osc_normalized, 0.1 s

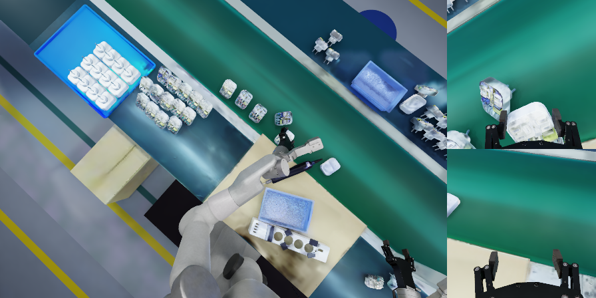R 460 -328 176, 77 23 -60, 26 -97 -3, 71. L 566 220 79, 72 2 -69, -29 -89 -34, 61. Camera 273 351 916, 8 6 -100, 65 -76 0

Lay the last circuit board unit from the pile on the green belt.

[0.000, 0.000, 0.000, 0.000, 0.000, 0.000, -1.00, 0.016, -0.016, -0.011, 0.000, 0.000, 0.000, 0.44]
